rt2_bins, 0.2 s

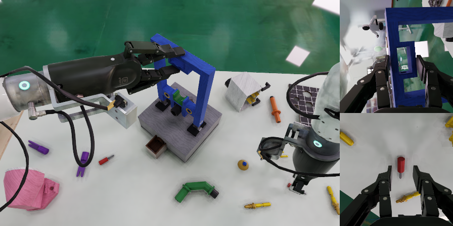R 355 -332 40, -12 -23 -97, 87 -50 1, 34. L 547 -1 322, 43 -88 -21, -10 19 -98, 42. Camera 238 -3 651, 49 4 -87, 2 -100 -3

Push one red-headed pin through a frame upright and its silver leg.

0 127 127 121 128 128 130 162 128 128 128 128 128 128 181
